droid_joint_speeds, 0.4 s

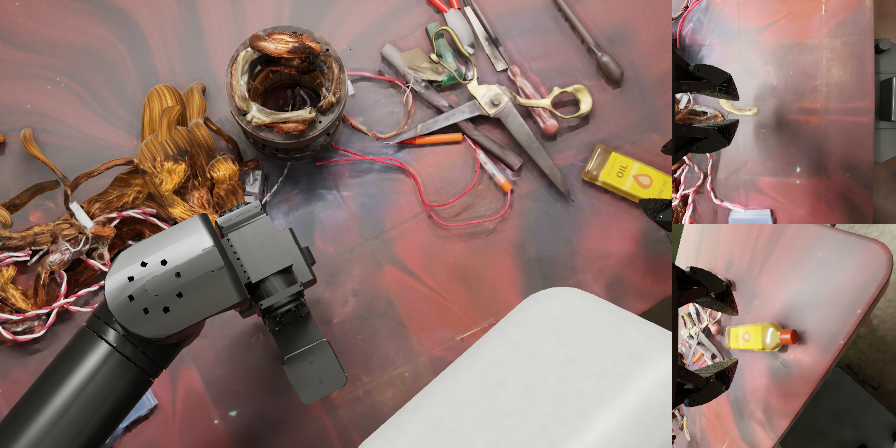R joints -38 -97 94 -118 123 -5 1, 254 -373 50, 40 31 -86, -62 79 0, 61. L joints -42 33 -71 -101 -48 -25 -84, 321 58 46, 1 0 -100, -1 100 0, 25. Camera 159 63 1154, 18 -9 -98, -43 -90 0

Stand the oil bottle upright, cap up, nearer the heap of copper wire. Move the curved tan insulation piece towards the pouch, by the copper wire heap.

[0.05, 0.19, 0.07, 0.22, 0.05, 0.11, 0.04, 0.73, 0.05, -0.04, -0.07, 0.14, -0.13, -0.01, 0.15, 0.74]
